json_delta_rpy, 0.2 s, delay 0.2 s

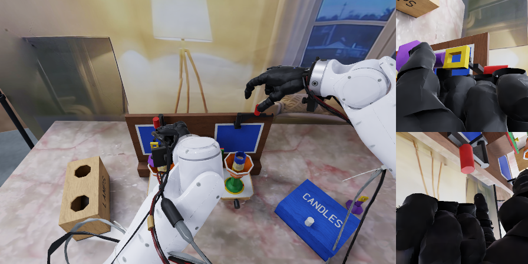R 570 -154 371, -26 65 -71, -93 -37 0, 39, tips -21 -126 181, -18 -177 185, -18 -134 104, -4 -136 98, 14 -135 95. L 458 113 271, -1 60 -80, 100 2 0, 10, tips 19 142 190, 15 164 178, 1 131 108, 14 131 99, 30 132 94. Camera 84 -9 723, 71 2 -70, 3 -100 0

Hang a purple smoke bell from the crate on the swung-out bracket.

{"right": {"grip": 0.40}, "left": {"position": {"x": 4.2, "y": 2.5, "z": 1.1}, "rotation": {"roll": 0.0, "pitch": 1.1, "yaw": -1.4}, "grip": 0.00}}
